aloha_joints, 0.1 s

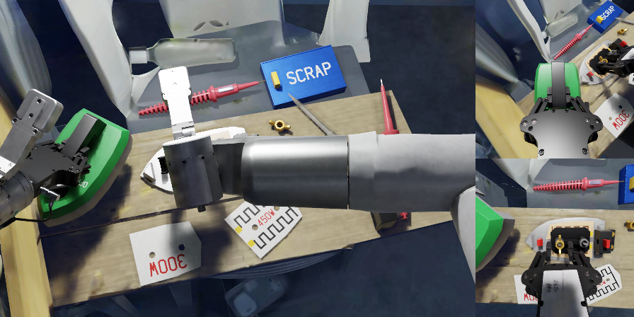R joints 76 4 -95 -78 140 11 -76, 480 66 127, 42 1 -91, 1 -100 -1, 29. L joints -67 70 81 -101 -71 34 -13, 502 230 191, 54 -46 -71, -65 -76 0, 22. Camera 124 68 1119, 32 -7 -95, -22 -97 0
[-1.171, 1.215, 1.414, -1.764, -1.242, 0.593, -0.229, 0.31, 1.327, 0.074, -1.653, -1.360, 2.447, 0.187, -1.319, 0.42]

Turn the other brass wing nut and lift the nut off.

[-1.171, 1.215, 1.414, -1.764, -1.242, 0.593, -0.229, 0.00, 1.292, 0.070, -1.632, -1.336, 2.411, 0.210, -1.317, 0.42]
